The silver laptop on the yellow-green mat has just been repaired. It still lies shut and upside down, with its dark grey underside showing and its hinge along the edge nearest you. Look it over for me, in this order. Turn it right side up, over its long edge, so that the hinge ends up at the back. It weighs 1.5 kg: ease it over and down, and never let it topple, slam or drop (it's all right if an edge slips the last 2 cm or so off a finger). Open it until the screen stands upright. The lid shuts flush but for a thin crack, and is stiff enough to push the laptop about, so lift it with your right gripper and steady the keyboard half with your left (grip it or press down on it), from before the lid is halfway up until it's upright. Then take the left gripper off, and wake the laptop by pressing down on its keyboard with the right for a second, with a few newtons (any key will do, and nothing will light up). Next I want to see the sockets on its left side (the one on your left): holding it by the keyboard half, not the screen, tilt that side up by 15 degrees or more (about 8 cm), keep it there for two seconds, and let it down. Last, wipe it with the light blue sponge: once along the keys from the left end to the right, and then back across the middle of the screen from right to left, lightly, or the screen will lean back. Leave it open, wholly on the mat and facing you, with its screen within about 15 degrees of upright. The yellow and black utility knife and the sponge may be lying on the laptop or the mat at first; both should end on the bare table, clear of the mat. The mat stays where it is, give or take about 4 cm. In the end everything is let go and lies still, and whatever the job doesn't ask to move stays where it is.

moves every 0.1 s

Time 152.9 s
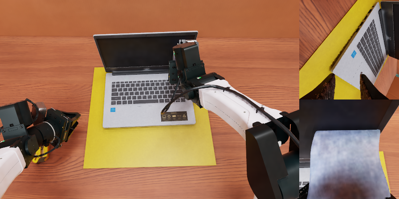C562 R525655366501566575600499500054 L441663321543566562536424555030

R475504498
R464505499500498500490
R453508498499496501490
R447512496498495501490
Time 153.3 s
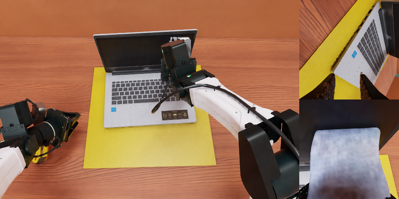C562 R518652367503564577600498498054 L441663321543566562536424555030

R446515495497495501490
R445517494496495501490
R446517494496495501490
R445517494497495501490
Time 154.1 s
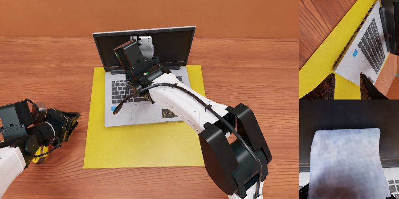C562 R490652367500564577600498502054 L441663321543566562536424555030

R446518493496494500490
R446519493497495500490
R447519493497495501490
R451520492497495500490
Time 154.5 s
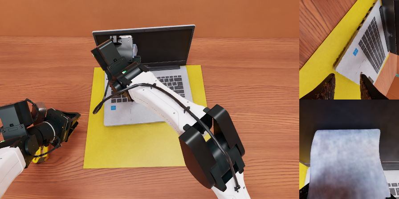C562 R476651367498564577600498505054 L441663321543566562536424555030

R456521492496495500490
R465521492497496500490
R472521492497497500490
R482522486496498499490
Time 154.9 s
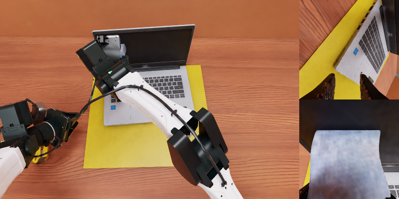C562 R468651367496563578600499506054 L441663321543566562536424555030

R488521481496499498490
R501523475496500498490
R512524469496500497490
R526521468495500497490
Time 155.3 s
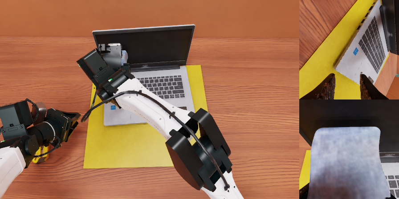C562 R470656362498564576600498504054 L441663321543566562536424555030

R532509471497499499490
R533504476
R536508479497498499490
R540515482496498498490
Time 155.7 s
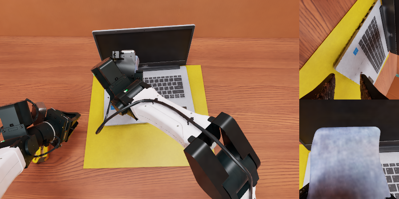C562 R481654356499562578600501501054 L441663321543566562536424555030

R542521481495497497490
R528520483495495497490
R527518482494494497490
R529518481494494498490
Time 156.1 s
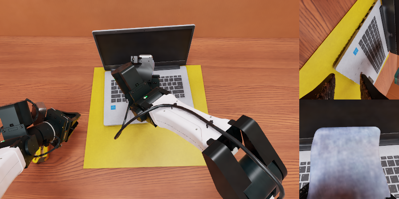C562 R493656354501562578600500499054 L441663321543566562536424555030

R536519479494494498490
R526517483495494498490
R525519482495493498490
R528521480495493498490
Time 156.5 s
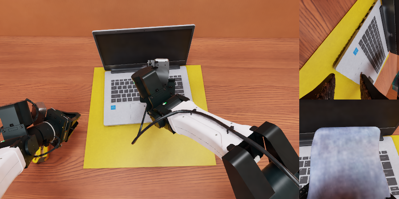C562 R505657351501562579600500499054 L441663321543566562536424555030

R536523477494493497490
R526519481494493498490
R524519481494493498490
R526520480494492499490
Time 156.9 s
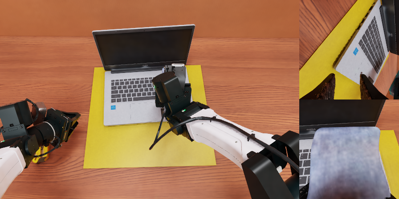C562 R516659348501562579600500499054 L441663321543566562536424555030

R534523478494493498490
R524520481494493498490
R522521480494492498490
R524521479494492499490
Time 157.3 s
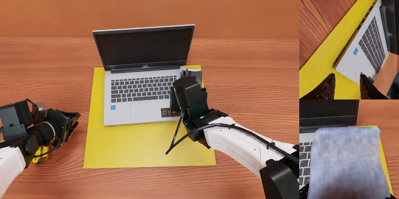C562 R528660345502562579600499498054 L441663321543566562536424555030

R533523478494492499490
R521521481494492499490
R520522480494491499490
R522522479494491500490
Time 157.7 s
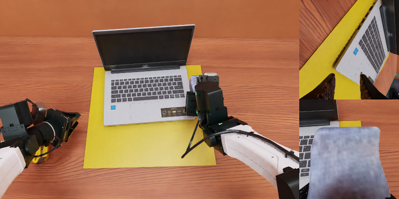C562 R538662343503562579600499497054 L441663321543566562536424555030

R530523477494492500490
R519521480494491500490
R516521479494490500490
R519521479494490501490
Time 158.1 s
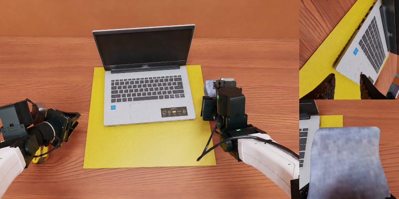C562 R552664339504562578600498496054 L441663321543566562536424555030

R527523477494491501490
R515521481495490501490
R512524481495489501490
R515526480495489501490
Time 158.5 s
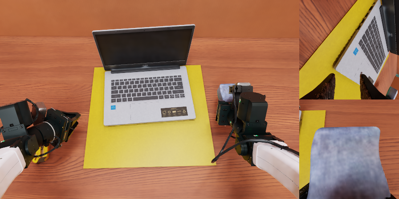C562 R564666336505562578600498496054 L441663321543566562536424555030

R517527479494490502490
R512533481494490502490
R507539483495489502490
R501547483493490503490
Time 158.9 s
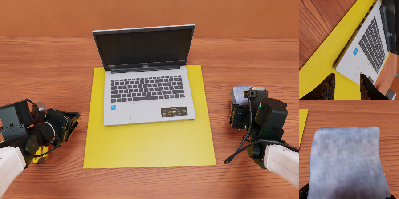C562 R574669335506560580600496495054 L441663321543566562536424555030

R494553481490490503490
R487544483491490504490
R485537483492491504490
R485530483493492504514
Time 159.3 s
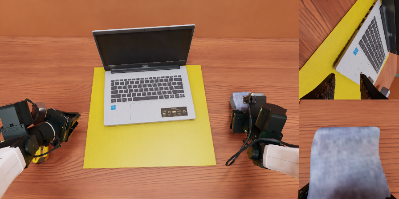C562 R576676335504561579600496498055 L441663321543566562536424555030

R485527483493493504507
R486524483493493504525
R486523483492493504519
R486523483492493503510
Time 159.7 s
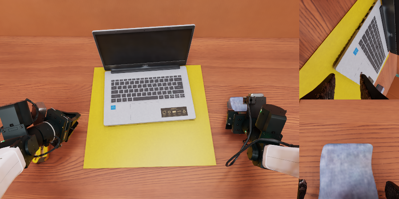C562 R576677334503561579600497499081 L441663321543566562536424555030

R485523484493493503500
R487520486494494503500
R490513491496496502500
R494503497499497501512
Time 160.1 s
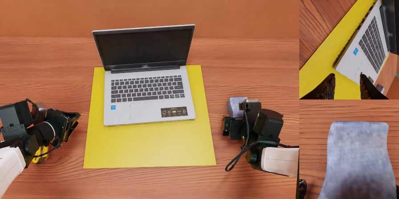C562 R573682331498566576600499503084 L441663321543566562536424555030

R497500499499499501512
R499495497499500500506
R500488497
R502472497
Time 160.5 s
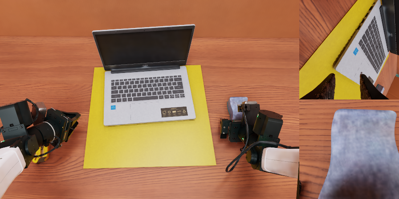C562 R572683328496569572600501504093 L441663321543566562536424555030

R503458498505501499500
R503446495506500499500
R504440492506500499500
R506437492508501498500
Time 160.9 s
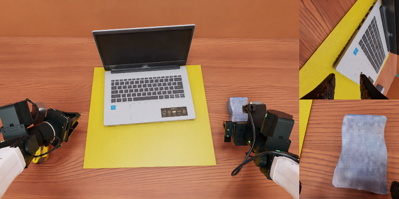C562 R571672321495571570600502505093 L441663321543566562536424555030

R507435495510501498500
R506447498508501498500
R505457500507500498500
R504470504506500498500
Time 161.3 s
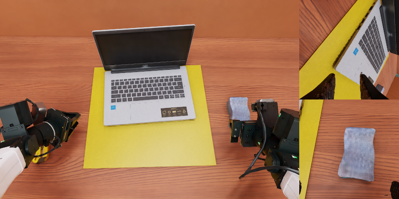C562 R571660318495570572600502505093 L441663321543566562536424555030

R505477506506501498500
R505481507506501499500
R505482507505501499500
R504482507505501499500
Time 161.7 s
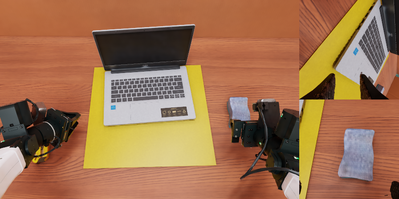C562 R572659318495569572600502505093 L441663321543566562536424555030

R504482507505501498500
R503485506505501499500
R503491503503501499500
R502496501
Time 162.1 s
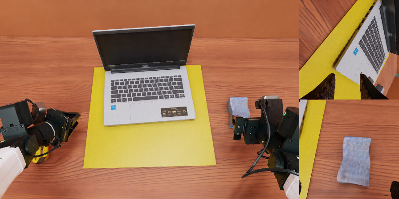C562 R572655319496566575600500505093 L441663321543566562536424555030

R501497501
R501498501
hold
hold
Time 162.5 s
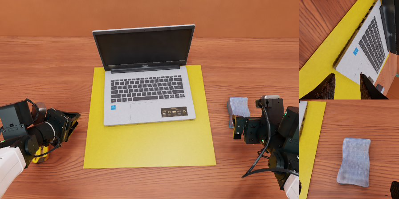C562 R572655319496566575600500505093 L441663321543566562536424555030

hold
hold
hold
hold
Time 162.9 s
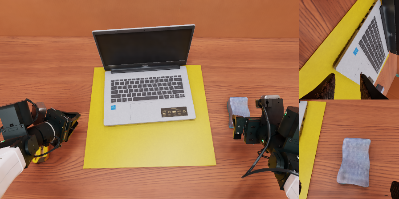C562 R572655319496566575600500505093 L441663321543566562536424555030

hold
hold
hold
hold
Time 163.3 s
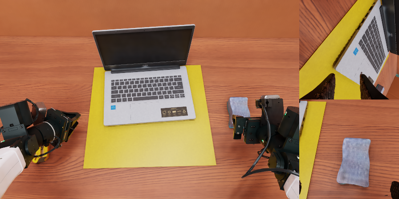C562 R572655319496566575600500505093 L441663321543566562536424555030

hold
hold
hold
hold
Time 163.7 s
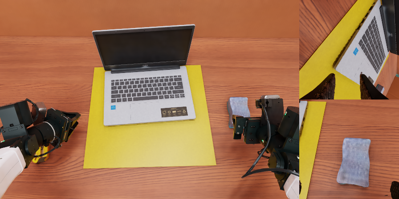C562 R572655319496566575600500505093 L441663321543566562536424555030

done
